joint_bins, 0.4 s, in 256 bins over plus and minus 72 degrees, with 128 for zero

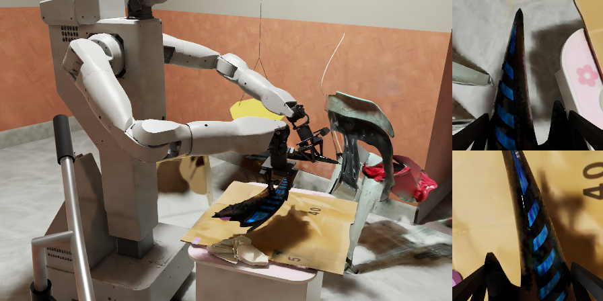R joints -59 -31 72 79 0 -50 67, 645 -44 141, 2 23 -97, 99 -14 -2, 74. L joints 63 56 -85 -81 87 36 -10, 716 330 118, 52 -17 -84, -29 -96 1, 73. Camera 960 -1448 791, -33 88 -34, 94 35 0

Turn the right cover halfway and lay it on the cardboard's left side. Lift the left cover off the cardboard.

100 129 170 122 56 121 69 95 129 128 127 128 128 128 128 92
